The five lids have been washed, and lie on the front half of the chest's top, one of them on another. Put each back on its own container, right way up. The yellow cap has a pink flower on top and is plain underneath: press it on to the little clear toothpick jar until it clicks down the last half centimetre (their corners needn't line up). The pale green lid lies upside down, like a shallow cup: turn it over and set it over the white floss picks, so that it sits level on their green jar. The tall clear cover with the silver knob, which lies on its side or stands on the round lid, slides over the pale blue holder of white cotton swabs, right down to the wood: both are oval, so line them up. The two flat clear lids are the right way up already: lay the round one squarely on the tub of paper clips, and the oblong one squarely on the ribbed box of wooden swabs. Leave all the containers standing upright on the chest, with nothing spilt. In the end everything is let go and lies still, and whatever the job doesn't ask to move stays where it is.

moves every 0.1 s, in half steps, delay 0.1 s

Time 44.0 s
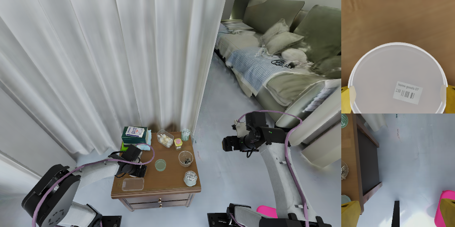C546 R577648343502590543600497502082 L456703338511594533597497476086

L502500500500500500490
L502500500500500500490
hold
L506480502
L514462503
L547432510
L581408516
L615406521
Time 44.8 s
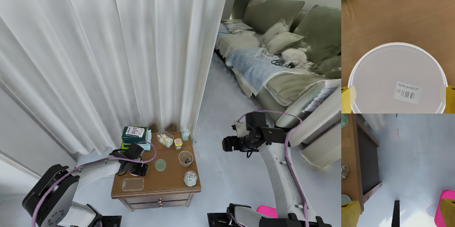C546 R577648343501590543600497502082 L461698339512594533597497474086

L623422518498494502490
L624448510494490506490
L624460510491488507490
L627466512493488507490
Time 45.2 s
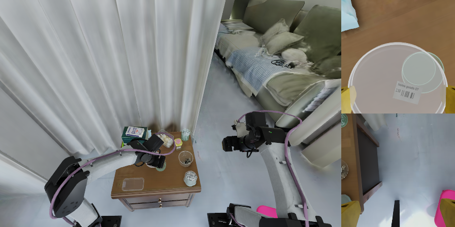C546 R577648343501591542600497502082 L485685344516592535595495471086

L629470516495488508490
L627482516495488508490
L629492516495490508490
L609514513495490510490
